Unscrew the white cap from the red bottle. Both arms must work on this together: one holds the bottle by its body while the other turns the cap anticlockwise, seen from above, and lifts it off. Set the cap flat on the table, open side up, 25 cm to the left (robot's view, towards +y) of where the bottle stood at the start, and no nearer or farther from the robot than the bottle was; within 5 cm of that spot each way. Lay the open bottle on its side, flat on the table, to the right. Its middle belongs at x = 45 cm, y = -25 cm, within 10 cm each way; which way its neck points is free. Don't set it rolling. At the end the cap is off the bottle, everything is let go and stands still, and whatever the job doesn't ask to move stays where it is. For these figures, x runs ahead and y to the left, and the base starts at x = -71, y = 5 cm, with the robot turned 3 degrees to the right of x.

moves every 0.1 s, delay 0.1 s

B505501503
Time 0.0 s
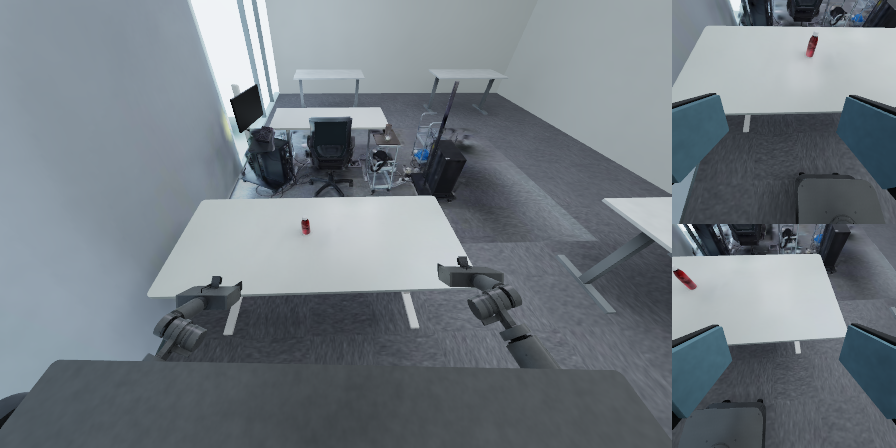C546 R605672362506568573600497496083e606634247 L406685353503567574600497498083e397637236 E500545

R496496502 L499502499 B510502503
R496496502 L499502499 B515503503
R498498502 B518504504
R498498502 B518504504
R497498501 B518504504
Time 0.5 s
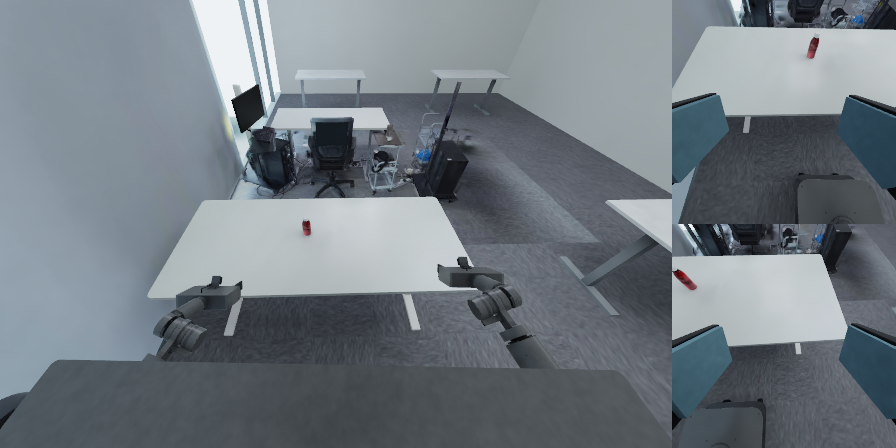C546 R605672362506569573600497495083e606634247 L406685353503567574600497498083e397637236 E500545

R498499501 B518504504
B518504504
B519504504
B519505504
B519505504
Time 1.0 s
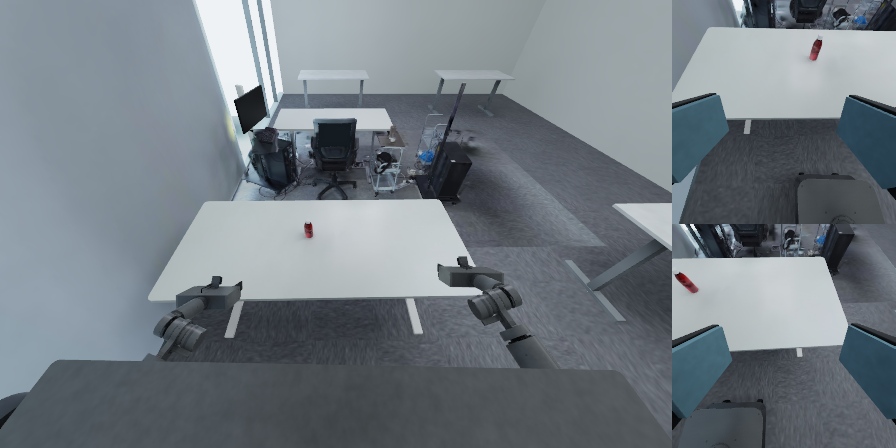C546 R605672362506568573600497495083e606634247 L406685353503567574600497498083e397637236 E500545

B519505504
B518504504
B518504504
B518504504
B518504504
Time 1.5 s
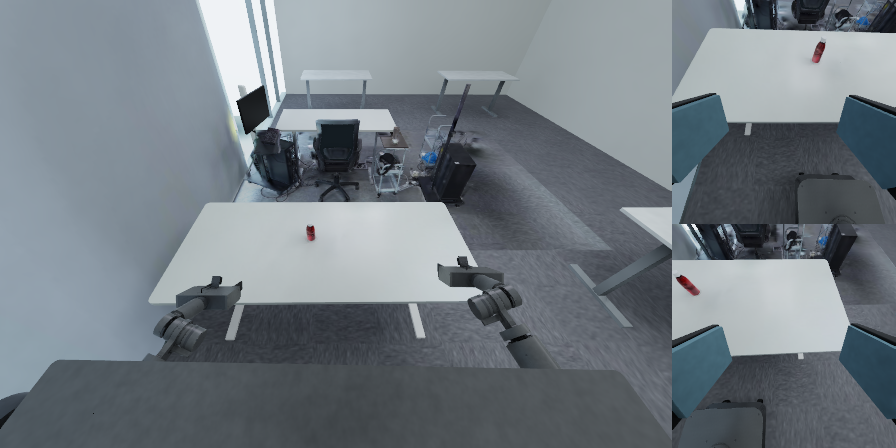C546 R605672362506568573600497496083e606634247 L406685353503567574600497498083e397637236 E500545

B519505504
B519505504
B519505504
B519504504
B519504504
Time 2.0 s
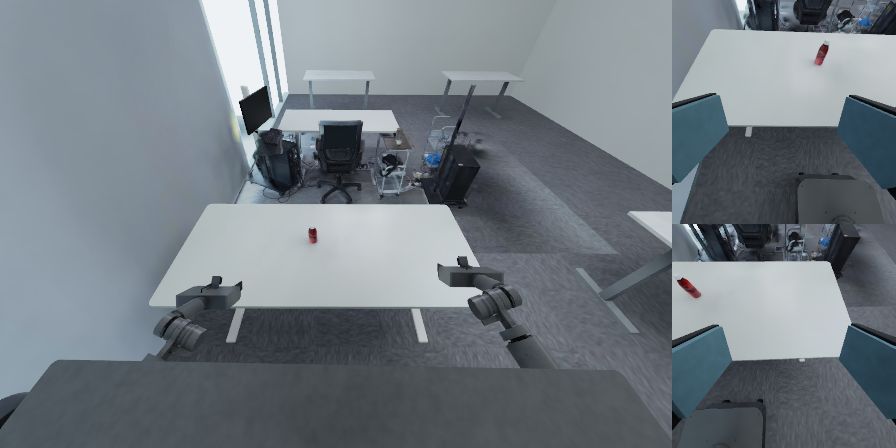C546 R605672362506568573600497496083e606634247 L406685353503567574600497498083e397637236 E500545

B518504504
B518504504
B518505504
B518504504
B519505504
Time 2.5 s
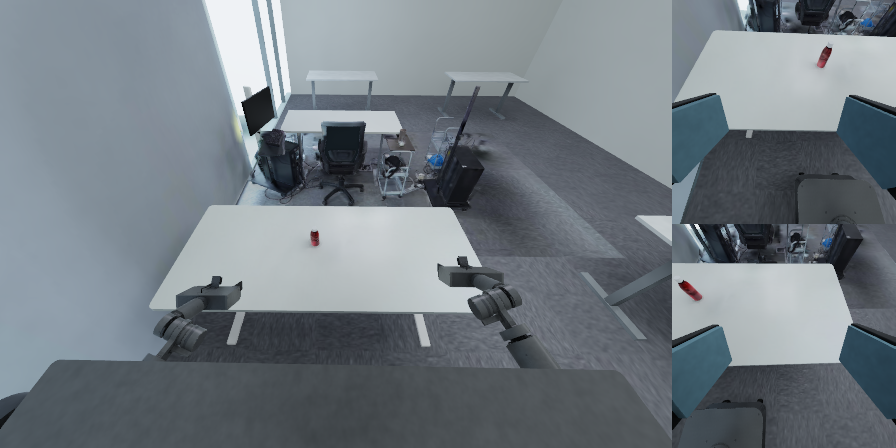C546 R605672362506568573600497496083e606634247 L406685353503567574600497498083e397637236 E500545

B519504504
B519504504
B519504504
B519504504
B518505504
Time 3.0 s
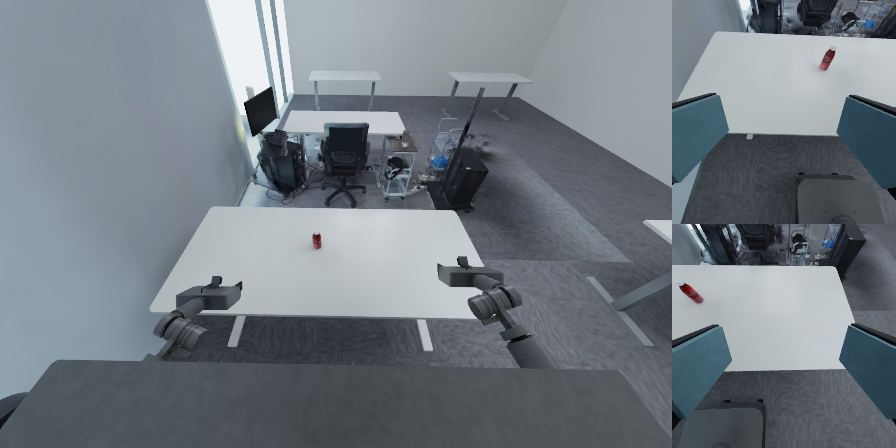C546 R605672362506568573600497496083e606634247 L406685353503567574600497498083e397637236 E500545

B518505504
B518505504
B519504504
B519504504
B519504504
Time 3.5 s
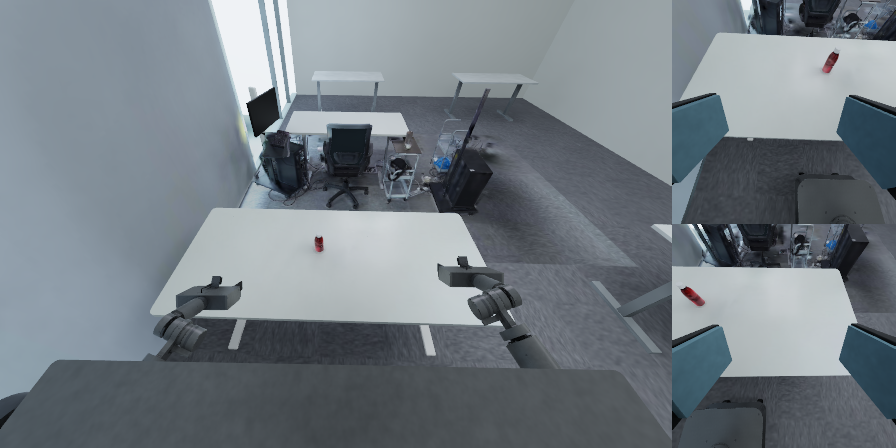C546 R605672362506568573600497496083e606634247 L406685353503567574600497498083e397637236 E500545

B519504504
B518504504
B518504504
B518505504
B519505504
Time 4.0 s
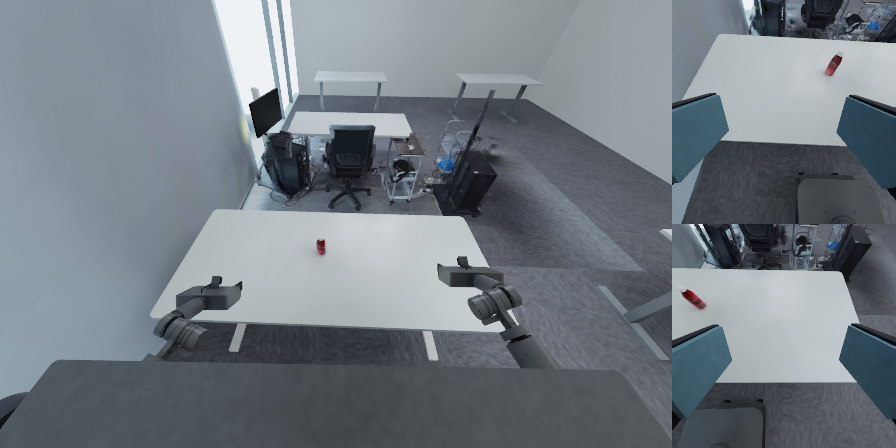C546 R605672362506568573600497496083e606634247 L406685353503567574600497498083e397637236 E500545

B519505504
B519504504
B519504504
B518504504
B518504504
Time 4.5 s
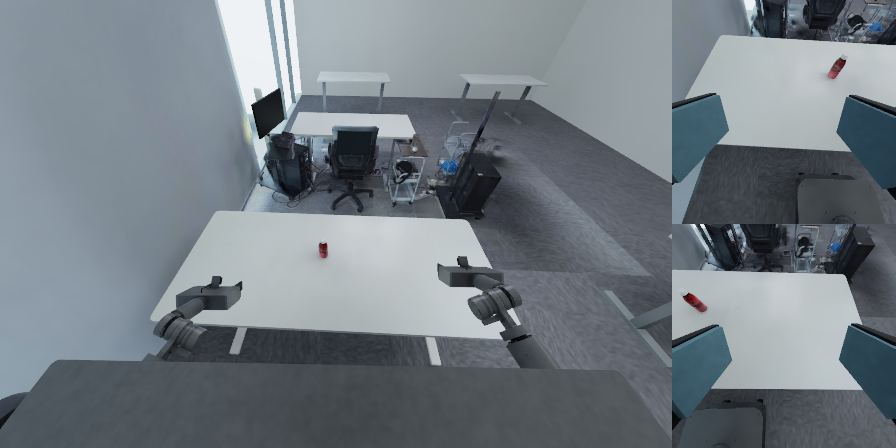C546 R605672362506568573600497496083e606634247 L406685353503567574600497498083e397637236 E500545

B518504504
B519504504
B519505504
B519505504
B519505504
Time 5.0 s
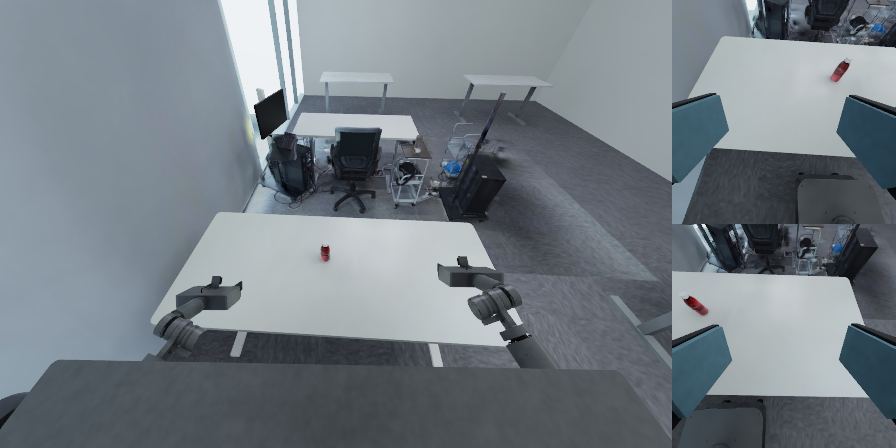C546 R605672362506568573600497496083e606634247 L406685353503567574600497498083e397637236 E500545

B518504504
B518504504
B518504504
B519504504
B519504504
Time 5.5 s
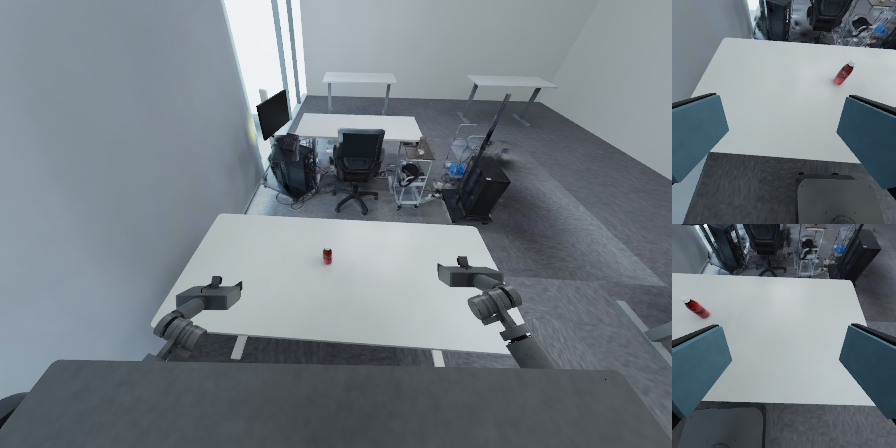C546 R605672362506568573600497496083e606634247 L406685353503567574600497498083e397637236 E500545

B519504504
B519505504
B519505504
B518505504
B518504504
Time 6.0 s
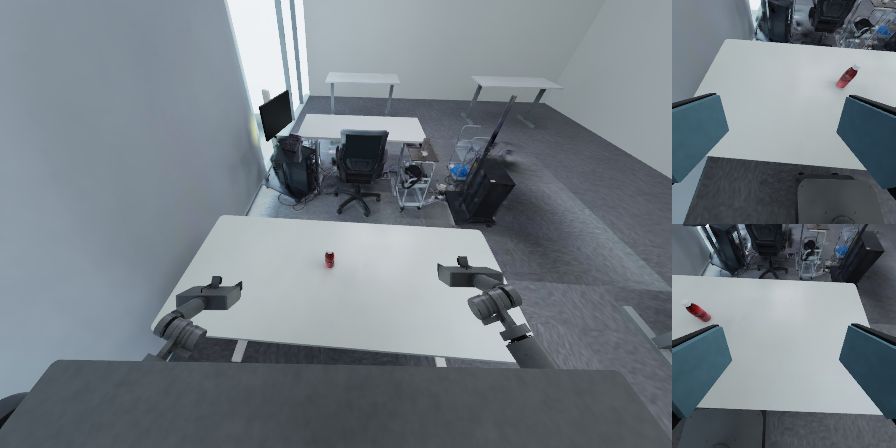C546 R605672362506568573600497496083e606634247 L406685353503567574600497498083e397637236 E500545

B518504504
B519504504
B519504504
B519504504
B519504504
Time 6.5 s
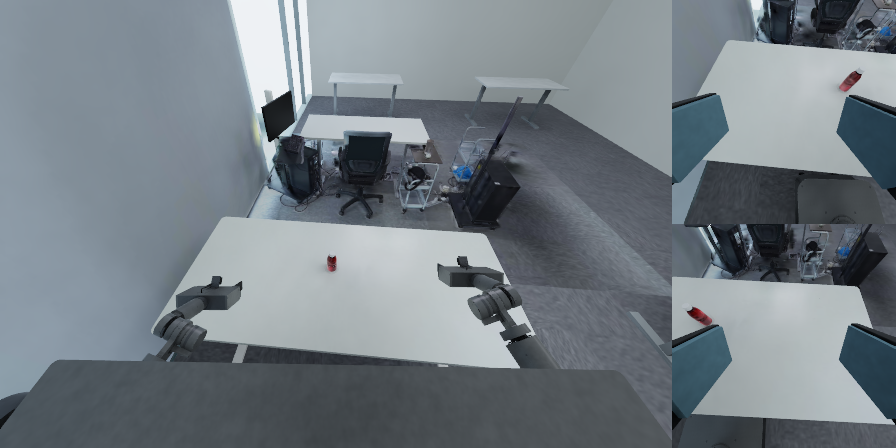C546 R605672362506568573600497496083e606634247 L406685353503567574600497498083e397637236 E500545

B518504504
B519505504
B518505504
B519505504
B519504504
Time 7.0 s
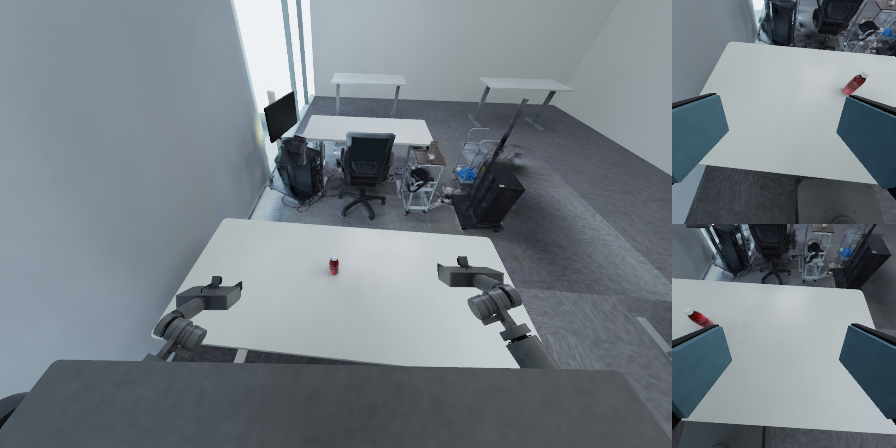C546 R605672362506568573600497496083e606634247 L406685353503567574600497498083e397637236 E500545

B519504504
B519504504
B519504504
B518504504
B518504504
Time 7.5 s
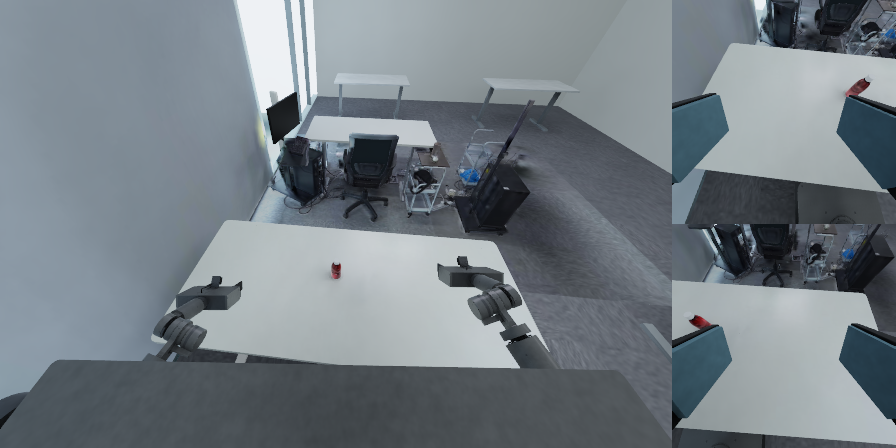C546 R605672362506568573600497496083e606634247 L406685353503567574600497498083e397637236 E500545

B518504504
B519505504
B519505504
B519505504
B519504504
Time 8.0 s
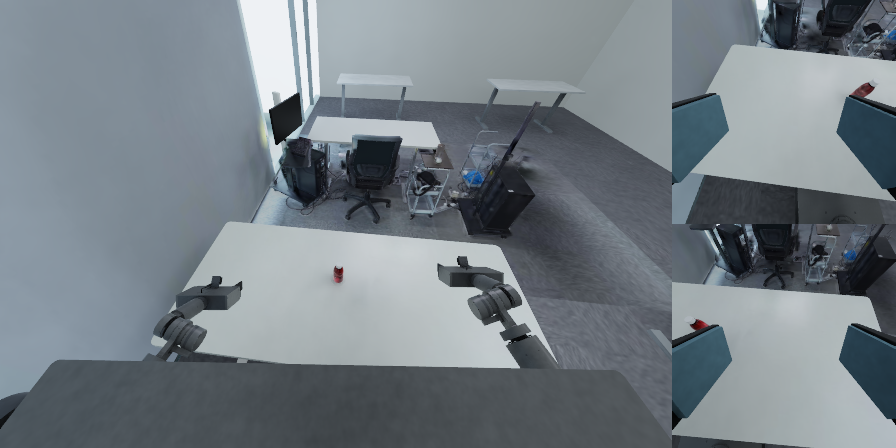C546 R605672362506568573600497496083e606634247 L406685353503567574600497498083e397637236 E500545

B518504504
B518504504
B518504504
B519504504
B519504504
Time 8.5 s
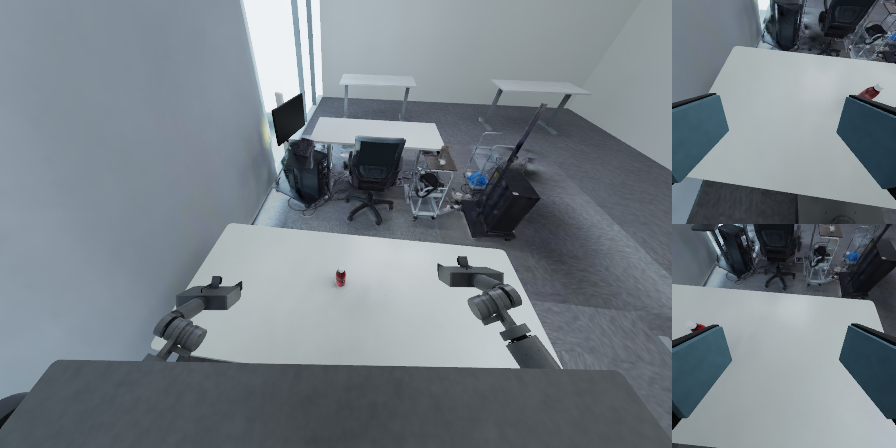C546 R605672362506568573600497496083e606634247 L406685353503567574600497498083e397637236 E500545

B519504504
B519505504
B519505504
B519505504
B519504504
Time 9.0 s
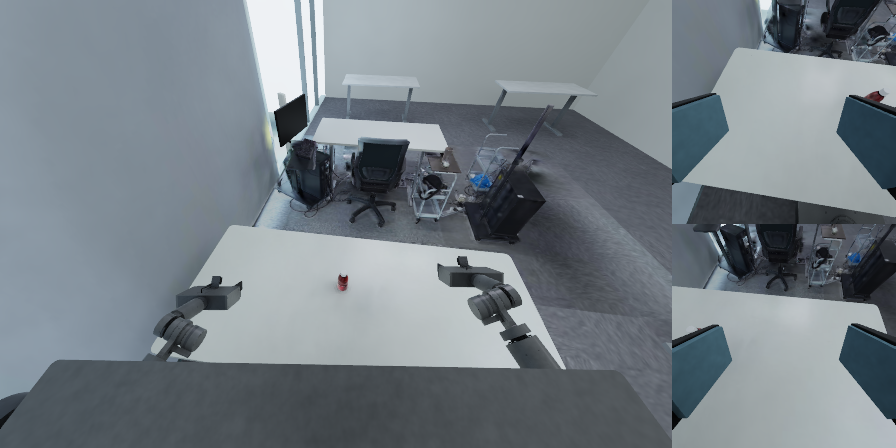C546 R605672362506568573600497496083e606634247 L406685353503567574600497498083e397637236 E500545

B518504504
B518504504
B518504504
B519504504
B519504504
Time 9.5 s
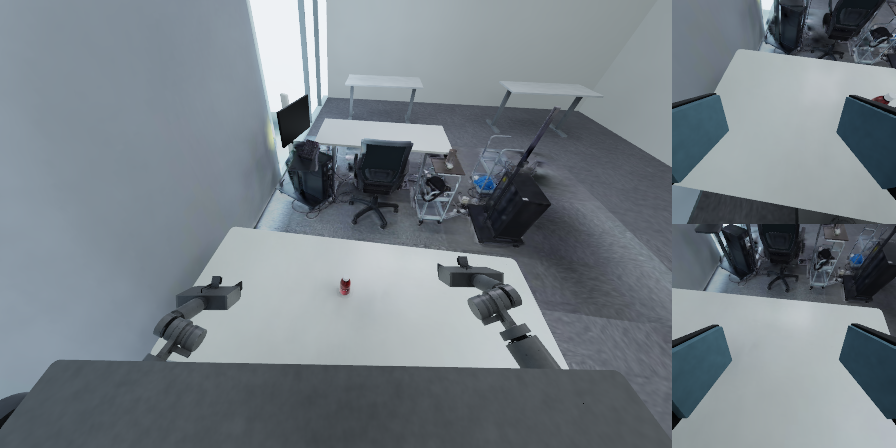C546 R605672362506568573600497496083e606634247 L406685353503567574600497498083e397637236 E500545

B519504504
B519504504
B518504504
B518505504
B518505504
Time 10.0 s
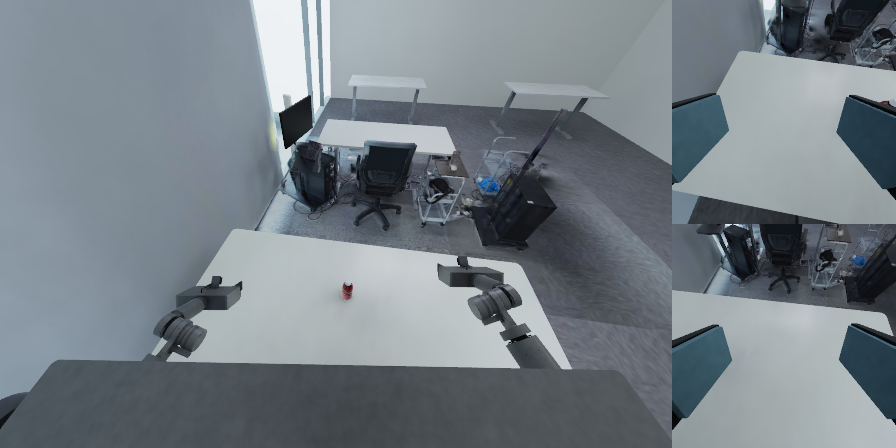C546 R605672362506568573600497496083e606634247 L406685353503567574600497498083e397637236 E500545

B519505504
B519504504
B519504504
B519504504
B519504504
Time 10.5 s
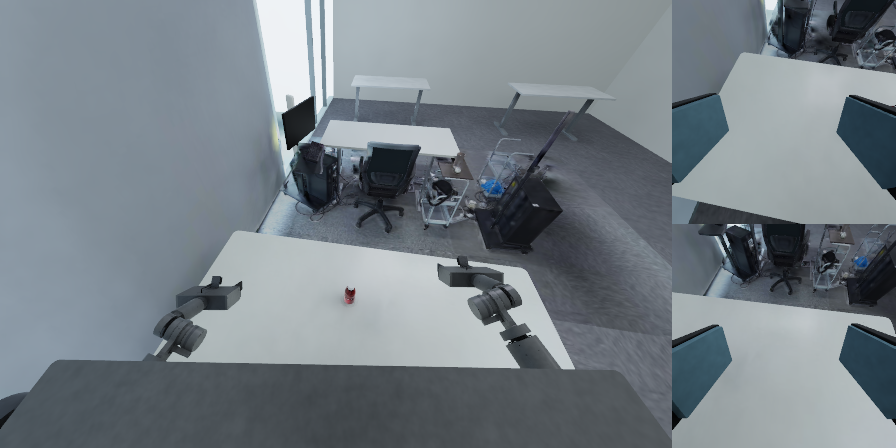C546 R605672362506568573600497496083e606634247 L406685353503567574600497498083e397637236 E500545

B519504504
B519504504
B518504504
B513503503
B509502502
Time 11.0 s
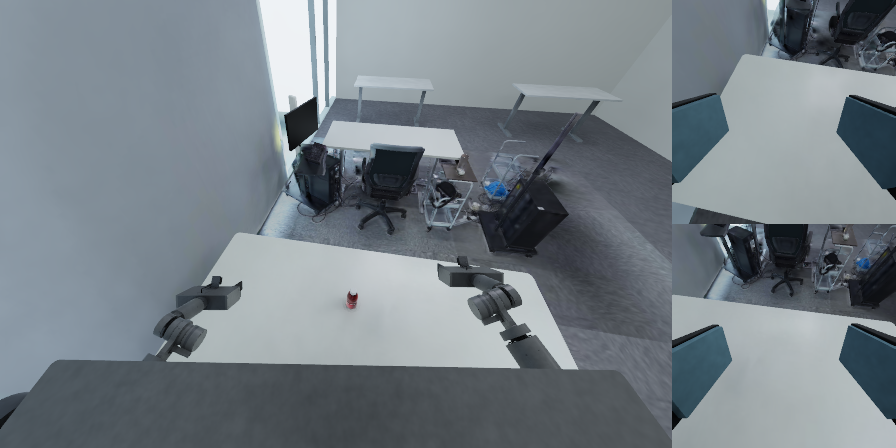C546 R605672362506568573600497496083e606634247 L406685353503567574600497498083e397637236 E500545

hold
hold
hold
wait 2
R496504499500502499500 L503501498498500497500
R493509498500503499500 L506502497497500495500
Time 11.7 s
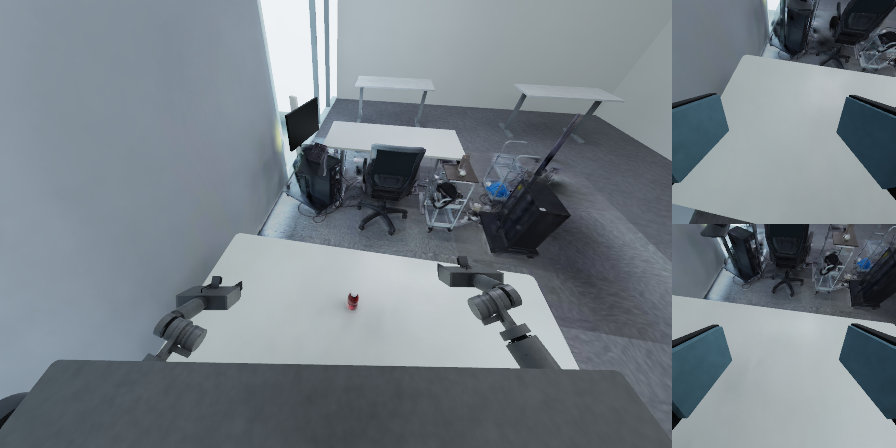C546 R605672363507568573600496495083e606634247 L406686353504568573600496498083e396637236 E500545

R491509498499503499500e502499500 L505502498497501496500
R492509498500503499500e504499500 L505502497497501496500
R493509498501503497500 L506502497496500495500
R493509497500503498500 L506502497496500495500
R491509498501502499500 L506502498497501496500
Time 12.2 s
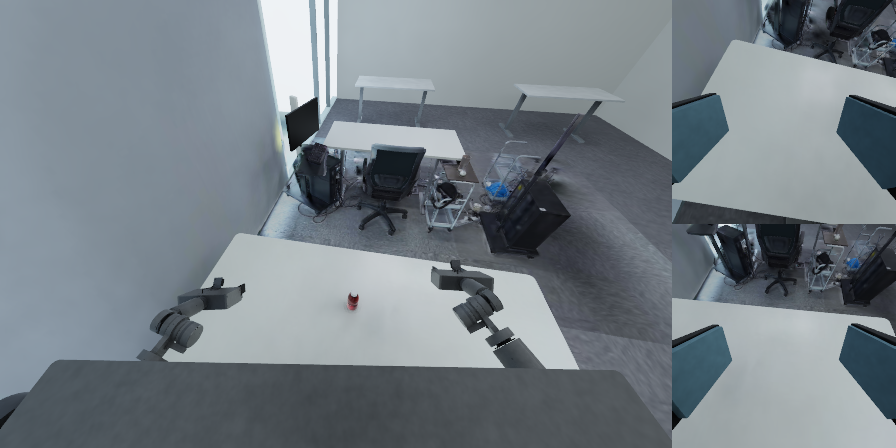C546 R601677362513568573599493489083e603634246 L410687351511572568599487498083e393636238 E500545

R491510498503502498500 L506503497496501495500
R491509498 L505502497496500496500
R492509497502501499500 L505501498496500496500
R492510498503502499500 L507502497496501495500
R492510497502501499500 L505502498497501496500
